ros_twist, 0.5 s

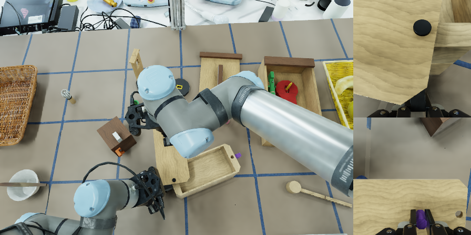R 430 48 126, 0 0 -100, 99 12 0, 15. L 270 79 21, 15 -43 -89, -95 -33 0, 17. Camera 174 -3 817, 41 3 -91, -3 -100 -4

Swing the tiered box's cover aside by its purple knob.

right_twist: {linear: {x: 0.001, y: 0.000, z: -0.001}, angular: {x: 0.00, y: 0.00, z: 0.01}}
right_gripper: {position: 0.033}
left_twist: {linear: {x: 0.000, y: 0.000, z: 0.000}, angular: {x: 0.00, y: 0.00, z: 0.00}}
left_gripper: {position: 0.000}
